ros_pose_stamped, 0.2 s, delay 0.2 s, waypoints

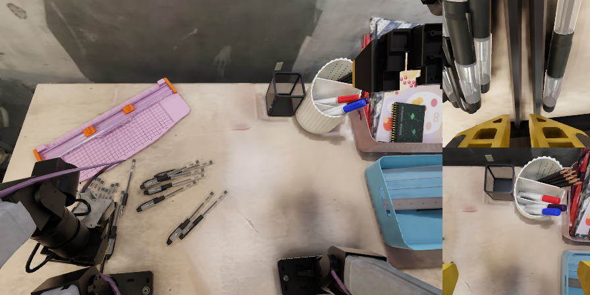R 273 -265 321, 47 3 -88, 1 -100 -2, 94. L 75 258 29, -29 4 -96, -18 -98 1, 15. Camera 72 4 571, 39 -6 -92, -7 -100 3
right_pose: {position: {x: 0.2728, y: -0.2655, z: 0.3214}, orientation: {x: -0.970, y: -0.002, z: -0.241, w: 0.012}}
right_gripper: {position: 0.0944}
left_pose: {position: {x: 0.0750, y: 0.2582, z: 0.0293}, orientation: {x: -0.985, y: 0.089, z: 0.146, w: 0.006}}
left_gripper: {position: 0.0146}

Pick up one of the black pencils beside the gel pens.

right_pose: {position: {x: 0.2727, y: -0.2655, z: 0.3214}, orientation: {x: -0.970, y: -0.002, z: -0.241, w: 0.012}}
left_pose: {position: {x: 0.0712, y: 0.2605, z: 0.0113}, orientation: {x: -0.987, y: 0.090, z: 0.133, w: 0.010}}
left_gripper: {position: 0.0142}
